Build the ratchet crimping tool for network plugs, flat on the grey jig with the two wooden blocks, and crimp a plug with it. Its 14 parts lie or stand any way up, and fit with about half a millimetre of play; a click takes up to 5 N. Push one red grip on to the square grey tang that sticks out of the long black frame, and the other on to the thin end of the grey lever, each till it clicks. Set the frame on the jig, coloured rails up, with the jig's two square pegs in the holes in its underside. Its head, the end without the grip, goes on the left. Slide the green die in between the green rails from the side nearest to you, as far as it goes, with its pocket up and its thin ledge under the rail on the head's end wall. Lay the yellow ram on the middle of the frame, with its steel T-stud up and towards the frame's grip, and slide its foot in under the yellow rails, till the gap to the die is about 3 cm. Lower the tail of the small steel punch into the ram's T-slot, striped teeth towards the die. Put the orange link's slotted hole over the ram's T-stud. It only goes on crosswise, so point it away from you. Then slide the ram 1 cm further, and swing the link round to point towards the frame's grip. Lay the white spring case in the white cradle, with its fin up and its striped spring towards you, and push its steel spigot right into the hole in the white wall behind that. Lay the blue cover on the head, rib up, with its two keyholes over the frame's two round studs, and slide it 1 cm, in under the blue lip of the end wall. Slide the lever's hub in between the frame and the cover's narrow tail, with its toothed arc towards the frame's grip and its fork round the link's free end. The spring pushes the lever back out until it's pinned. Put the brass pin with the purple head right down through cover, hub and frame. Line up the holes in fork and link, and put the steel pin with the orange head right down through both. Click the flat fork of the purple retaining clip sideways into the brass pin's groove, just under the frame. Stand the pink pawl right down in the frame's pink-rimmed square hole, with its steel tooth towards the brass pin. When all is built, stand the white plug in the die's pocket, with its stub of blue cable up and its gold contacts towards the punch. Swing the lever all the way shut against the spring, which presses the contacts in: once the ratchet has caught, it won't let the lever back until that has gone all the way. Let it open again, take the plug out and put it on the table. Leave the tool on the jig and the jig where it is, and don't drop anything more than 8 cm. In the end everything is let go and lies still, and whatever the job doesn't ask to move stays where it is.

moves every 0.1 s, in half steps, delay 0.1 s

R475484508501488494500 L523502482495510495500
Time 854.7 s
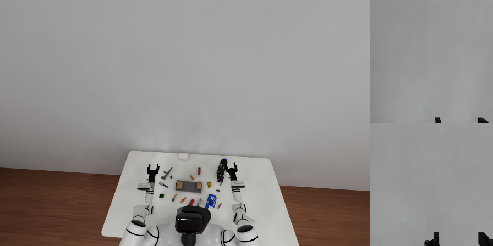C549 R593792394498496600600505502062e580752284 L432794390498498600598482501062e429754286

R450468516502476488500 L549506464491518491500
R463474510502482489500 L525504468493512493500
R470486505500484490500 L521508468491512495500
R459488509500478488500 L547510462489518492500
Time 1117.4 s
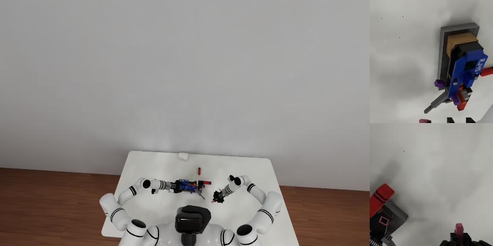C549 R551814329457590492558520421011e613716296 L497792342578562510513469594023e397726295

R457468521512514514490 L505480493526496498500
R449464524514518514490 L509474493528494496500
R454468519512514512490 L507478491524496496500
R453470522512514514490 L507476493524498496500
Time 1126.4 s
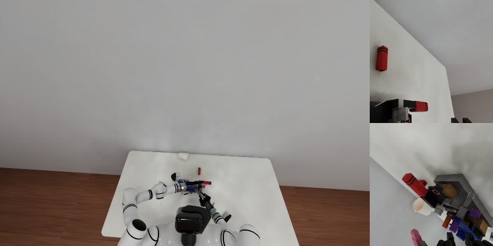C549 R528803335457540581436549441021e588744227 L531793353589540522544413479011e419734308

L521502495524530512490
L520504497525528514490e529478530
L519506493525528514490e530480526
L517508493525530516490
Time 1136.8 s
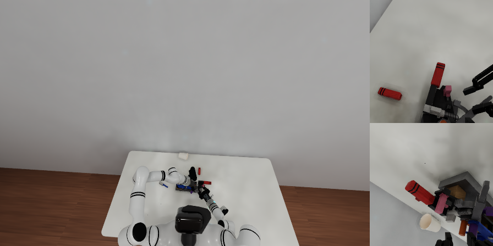C549 R529804346468555577421530446027e562751230 L517802348539591513519506402020e434702327

R499494543488512502500 L425488486505496503500
R496494529494506499500 L453488497e447506484
R496496529492508499507 L453488497504498501500e442516481
R497500533486514504507e529520568 L437494484502496502500
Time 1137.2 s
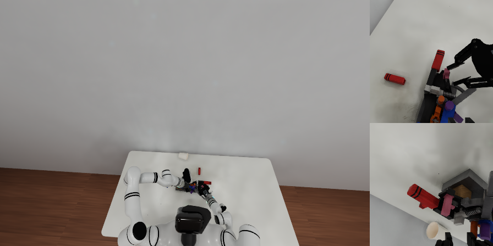C549 R529804352474561575416523452029e566755240 L506799346537591516521508403020e424700324

R496498541488514502500 L422494482503498504500
R498498527494506499500 L450492494
R494500527492508501500e513508559 L450492494505496503500e454502475
R499506533486516504500e516506578 L441488487505496503500e444500464
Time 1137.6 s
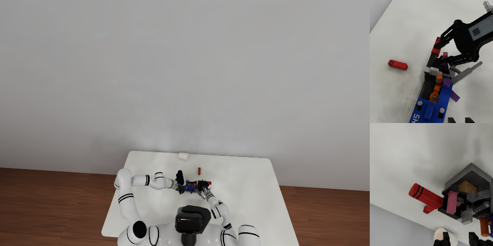C549 R529804358479566572410516459033e569758252 L495798343536592518522511403020e413698319

R498502541488514500500 L422492482503496504500
R496498529494508499500 L448494492
R492500526492510503506e503496558 L450492494504498501500
R497506531488516504506e503492572 L441490487504498501500
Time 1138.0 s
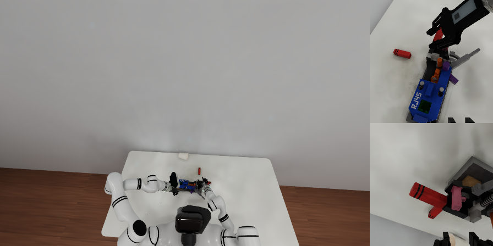C549 R530806365486572568406511468037e569758267 L482796339534592521523514404020e403696312

R498506541488516500500 L424490484505496503500
R494502527492510501500 L448492492
R490504526492512503500e494486554 L448492490503498504500
R497510533488518504500e491480568 L441488485504498501500e462480449
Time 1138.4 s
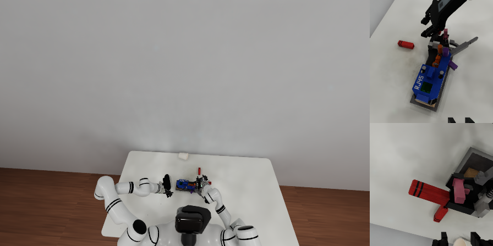C549 R530807370491576564403507477039e568756277 L472794337532592523523516404020e397691305

R501508542490518500500 L430490483503496504500e458478442
R495510547488522502500 L433492484503494504500
R491514544486524502500e468462580 L443492487502494502500
R490508536490516502500 L458494492
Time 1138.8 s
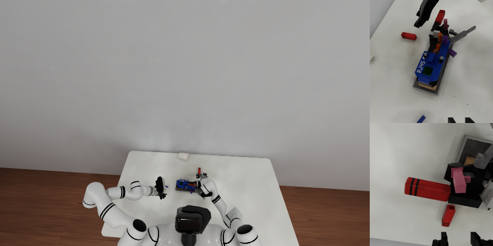C549 R530811379500582557400504494039e564751290 L460792334530592526524519405020e391687297

R495504533494512499500 L479498497
R498508529494514499500 L494498501
R494506523494512501500e491464548
R491506520496508501500e499464545
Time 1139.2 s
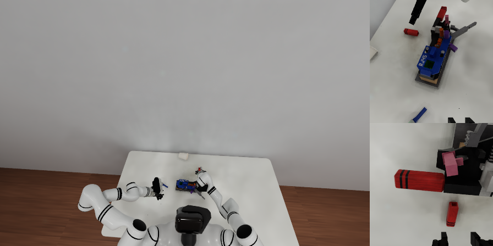C549 R530813384505585552400503504039e560745299 L457792333530592526525519405020e390685294

R503500520498506498500
R503500516498506500500
R498502512498506500500
R498504512498506500500e496472527
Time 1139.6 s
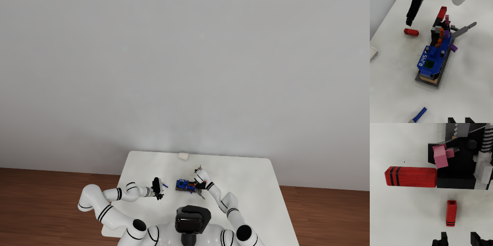C549 R531813387508586550400504509039e559740305 L457792333530592526525519405020e390685294

R496506513498506500500e496470529 Le495508495
R503502516498506500500 Le495508495
R502498510
R498498502
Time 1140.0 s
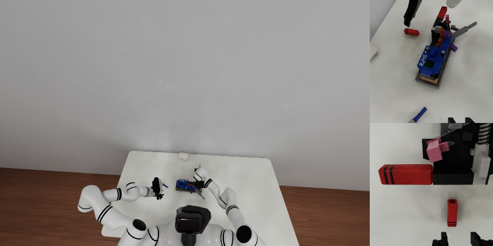C549 R530814389509587549401504512039e557736309 L457792333530592526525519405020e389685293

hold
hold
hold
hold
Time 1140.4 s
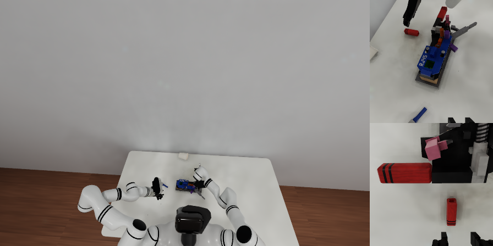C549 R530814389509587549401504512039e557736309 L457792333530592526525519405020e389686293

hold
R503528491501494506500
R503554483502490512500
R509550482500494510500
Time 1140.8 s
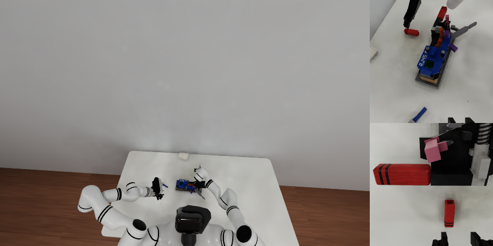C549 R530819388503587550400499508039e560738307 L457792333530592526525519405020e389686293

R506540487499494508500
R501536494502492510500e529506493
R505540491501494508500e528504496
R510524498
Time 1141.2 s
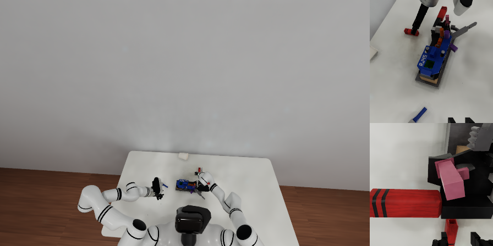C549 R530827386496586550400493503039e565742304 L457792333530592526525519405020e389686293

R505518505
R499516508
R495514509
R493508505
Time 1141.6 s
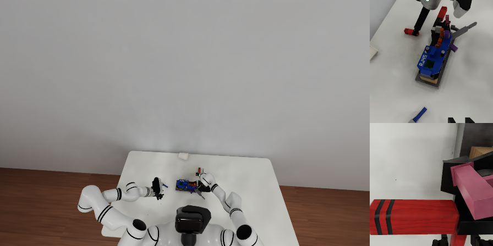C549 R532830387496586550400493504039e565741304 L457792333530592526525519405020e389686293

R493508505e496486515
R493510507e492484515
R500508514
R499504508
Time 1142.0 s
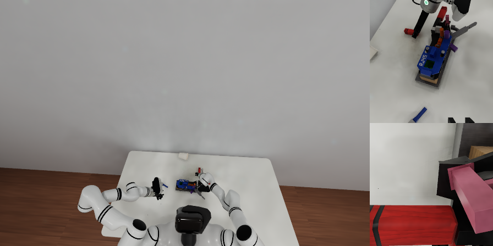C549 R531833388496586550400493504039e563739306 L457792333530592526525519405020e389686293

R494502503500500500495
R494500503500500502495
R494500501500498502488
R496500501500498500490
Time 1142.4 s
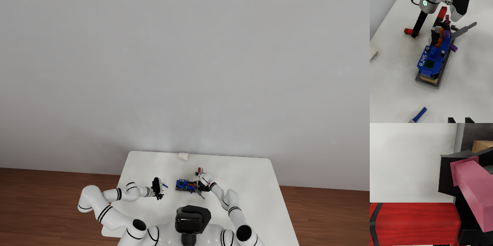C549 R531833388495586550400492504029e562738307 L457792333530592526525519405020e389686293

R500500500500500500492e502490510
Re504490510
R499498506500500500475
R498500502500498500476
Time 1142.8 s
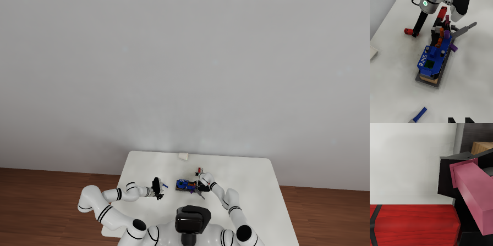C549 R531833389496586550400493504020e563738307 L457792333530592526525519405020e389686293

R497502496500500500480
R502502498500500500480
R504502499500500498480
hold
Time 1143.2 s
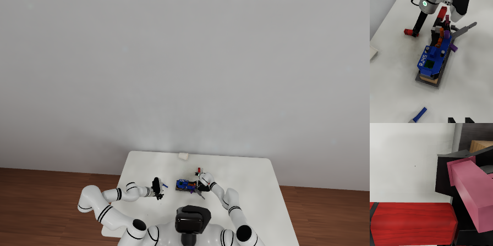C549 R530833388495586550400492503020e563738308 L457792333530592526525519405020e389686293

hold
hold
hold
R500486500 L514494522498510500505
R500472500 L527488544496518503505
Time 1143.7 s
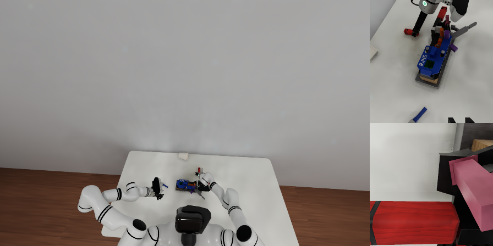C549 R530832388496587550400493504020e564737308 L457792334530592524521518404021e391686296

R493460497500492502490 L543478564496518501511
R493460491500486502490 L546480560494522499508
R495468493500488502490 L538484547494518499505
R488474490500480502490 L539486542492516499505
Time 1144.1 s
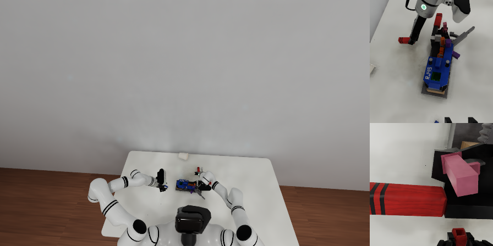C549 R528825387491586549400492497020e570737308 L464788347532593518508516402031e397688305

R479476483499468504490 L540486550494522499500
R488484488499478504490 L532488535495514497500
R488482490503478506490 L526494522494510499500
R475476482503466506490 L525492528496514501500
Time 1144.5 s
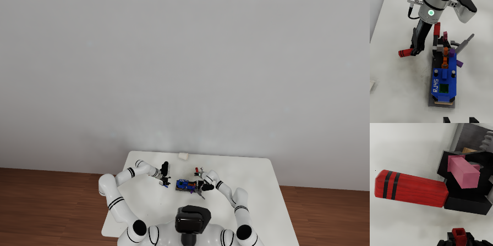C549 R524822383480586546403490477020e577736308 L469786354534594510497512401035e403692312

R472472478503464508490 L524490525500510498500
R475472480505464507490 L513498504
R472474476507464509490
R474474478507464509490
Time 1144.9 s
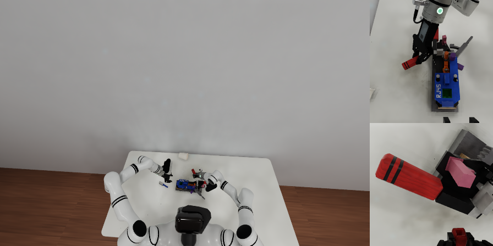C549 R518817378463584541414487450020e584734307 L472785357535593509493512401035e406694315

R472474478507464509490
R473472480508466511490
R472472476510466511490
R472472478512468510490
